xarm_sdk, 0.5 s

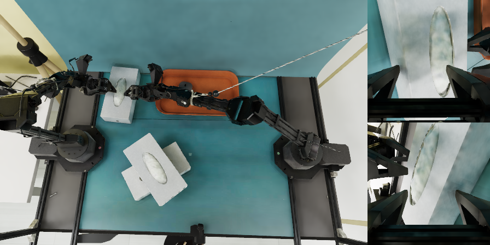R 237 260 70, 16 86 -48, 29 -51 -81, 65. L 254 361 69, 17 -62 -77, -17 -79 59, 65. Camera -214 18 1021, 33 1 -95, 3 -100 0
right.set_servo_cartesian([236.6, 259.9, 70.4, -120.9, -19.7, 0.6])
right.set_gripper_position(850)
left.set_servo_cartesian([253.6, 361.2, 68.7, 142.3, -13.8, -1.6])
left.set_gripper_position(850)

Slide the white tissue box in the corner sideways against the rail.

right.set_servo_cartesian([240.3, 228.8, 122.6, -119.9, -20.1, -0.9])
left.set_servo_cartesian([257.6, 358.8, 102.2, 149.6, -14.3, -1.2])
left.set_gripper_position(639)
